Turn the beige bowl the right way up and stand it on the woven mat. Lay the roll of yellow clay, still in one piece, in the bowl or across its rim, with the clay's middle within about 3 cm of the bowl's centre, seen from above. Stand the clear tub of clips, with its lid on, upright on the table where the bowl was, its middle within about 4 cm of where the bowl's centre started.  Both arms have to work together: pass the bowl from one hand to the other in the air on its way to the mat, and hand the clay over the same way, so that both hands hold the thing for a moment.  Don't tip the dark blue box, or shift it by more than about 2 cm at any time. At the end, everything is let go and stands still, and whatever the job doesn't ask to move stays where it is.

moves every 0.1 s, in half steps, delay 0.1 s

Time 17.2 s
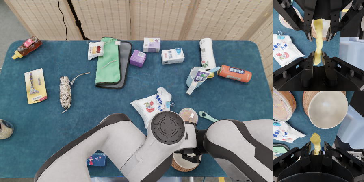C568 R536675265440580501498500400036e571543179 L523675266509600500500500400019e446543205

R501498501500502500469
R500500500500502500478
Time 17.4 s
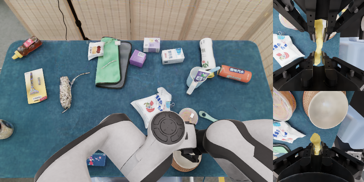C568 R536675265440580501498500400019e571543179 L523675266509600500500500400019e446543205

R500500500500500500484
R500500500500500500484
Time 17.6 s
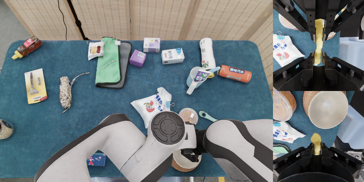C568 R536675265440580501498500400016e571543179 L523675266509600500500500400019e446543205

R500500500500500500484
L500498500500500500536
L500498500500500500536
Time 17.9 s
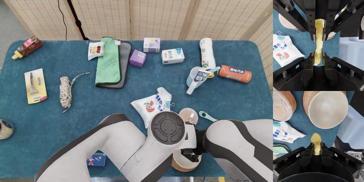C568 R536675265440580501498500400016e571543179 L523675266509600500500500400019e446543205

L500498500500500500535
L501500499499500501527
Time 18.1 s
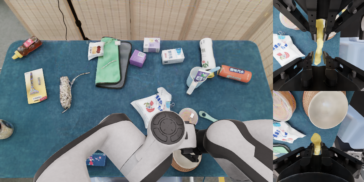C568 R536675265440580501498500400016e571543179 L523675267509600500501500400032e446543205

R524512490 L501502499499500501518
R546524478 L501500499500500500509
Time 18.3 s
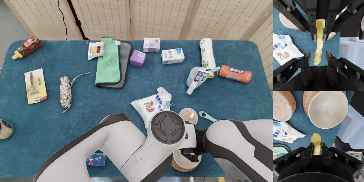C568 R536675265440580501498500400016e572543179 L523675266509600500501500400050e446543205

R570536464
R574538463
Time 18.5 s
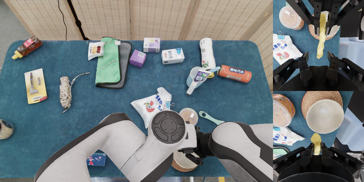C568 R542678262441580501498500400016e572543180 L524675266509600500501500400055e446543205

R560534472
R545530479
